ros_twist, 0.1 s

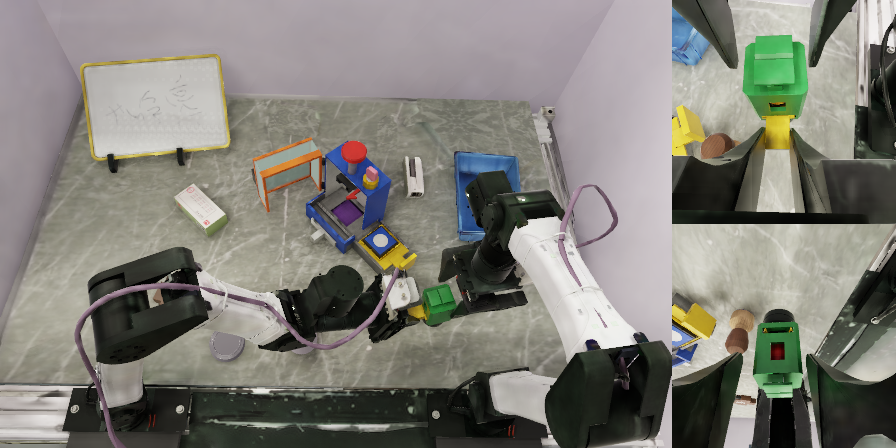R 172 -244 140, -1 -2 -100, -98 -21 2, 63. L 154 -176 101, 20 -95 -25, -98 -21 -2, 22. Camera -175 -14 938, 52 -3 -86, 1 -100 4

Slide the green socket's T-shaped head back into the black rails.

right_twist: {linear: {x: 0.000, y: 0.000, z: 0.000}, angular: {x: 0.00, y: 0.00, z: 0.00}}
right_gripper: {position: 0.064}
left_twist: {linear: {x: -0.014, y: 0.127, z: 0.029}, angular: {x: 0.03, y: 0.02, z: 0.05}}
left_gripper: {position: 0.009}
